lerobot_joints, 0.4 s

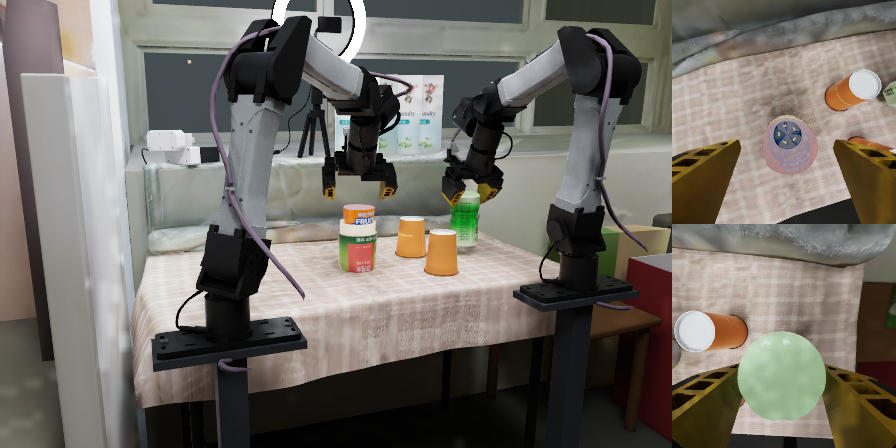R joints 5 82 58 -42 2 3, 331 -286 128, 41 1 -91, 2 -100 0, 66. L joints -53 105 86 -44 -20 -33, 313 -11 161, 54 -13 -83, -26 -97 -1, 93. Camera -745 411 353, 92 -33 -22, -33 -94 0
{"right_j1.pos": 4.7, "right_j2.pos": 82.2, "right_j3.pos": 58.3, "right_j4.pos": -42.0, "right_j5.pos": 2.0, "right_j6.pos": 3.3, "right_grip.pos": 70, "left_j1.pos": -53.1, "left_j2.pos": 104.9, "left_j3.pos": 86.3, "left_j4.pos": -44.5, "left_j5.pos": -19.8, "left_j6.pos": -32.9, "left_grip.pos": 99}

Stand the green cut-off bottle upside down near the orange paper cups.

{"right_j1.pos": 4.5, "right_j2.pos": 82.2, "right_j3.pos": 57.4, "right_j4.pos": -41.7, "right_j5.pos": 1.7, "right_j6.pos": 3.7, "right_grip.pos": 67, "left_j1.pos": -53.2, "left_j2.pos": 105.0, "left_j3.pos": 86.8, "left_j4.pos": -44.8, "left_j5.pos": -20.1, "left_j6.pos": -33.5, "left_grip.pos": 100}
